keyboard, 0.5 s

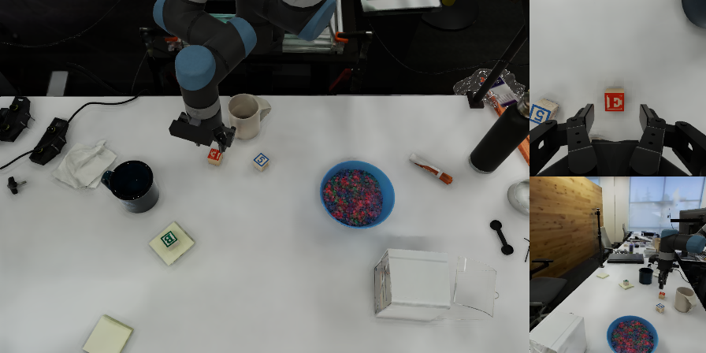R -134 974 587, 0 100 -1, -95 0 32, 52. Camera 1060, 0 89 45, 100 0 0

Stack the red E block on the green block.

> f12 s1 x1
